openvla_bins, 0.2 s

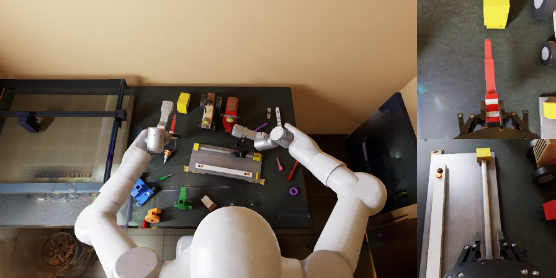R 116 51 1235, -67 22 71, 17 -88 44, 24. L -170 -18 1234, 7 -8 99, 99 11 -6, 18. Camera 1191, 0 -42 -91

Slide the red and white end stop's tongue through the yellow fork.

130 128 128 127 132 126 87 125 135 118 128 128 128 0
